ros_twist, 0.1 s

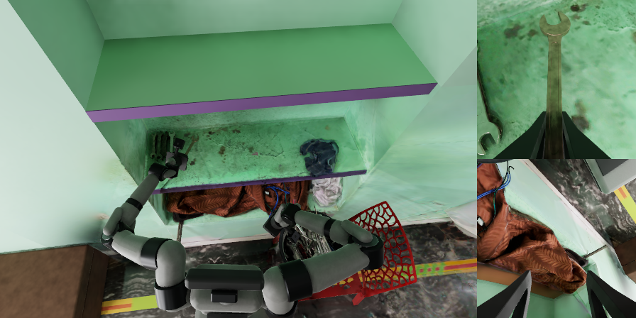R 293 -167 -13, 15 21 -97, -81 59 0, 48. L 603 247 59, 74 -22 -63, -31 -95 -3, 14. Camera -90 -30 1121, 54 1 -84, 3 -100 0

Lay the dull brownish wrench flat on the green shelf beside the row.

right_twist: {linear: {x: 0.000, y: 0.000, z: 0.000}, angular: {x: 0.00, y: 0.00, z: 0.00}}
right_gripper: {position: 0.050}
left_twist: {linear: {x: 0.070, y: 0.055, z: -0.009}, angular: {x: -0.08, y: -0.05, z: 0.46}}
left_gripper: {position: 0.000}
